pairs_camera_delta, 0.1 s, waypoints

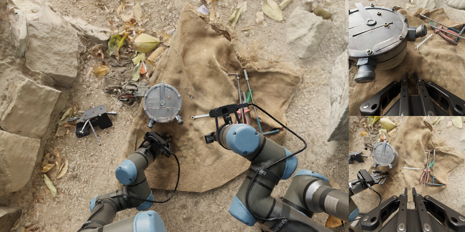R 158 56 1139, -4 -3 100, 97 -25 3, 17. L -31 88 1409, 46 -37 81, 78 59 -18, 20. Camera 1439, 0 -11 -99

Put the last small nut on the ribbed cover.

R: position x=+0 y=+0 z=+0 rotation rx=-0.5 ry=+0.6 rz=-0.1 grip=-1 | L: position x=+0 y=-1 z=+1 rotation rx=-0.1 ry=-0.3 rz=+0.3 grip=+1
